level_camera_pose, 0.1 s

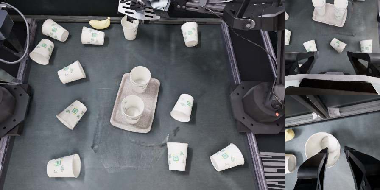R 6 620 592, -8 89 44, 99 13 -8, 29. L -277 432 252, 48 88 1, 4 -1 -100, 63. Camera 711, 4 92 40, 100 -5 0
R501655398492589544599513492029 L431608313548588501504499400063

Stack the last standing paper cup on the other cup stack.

R502662399494590543599511492030
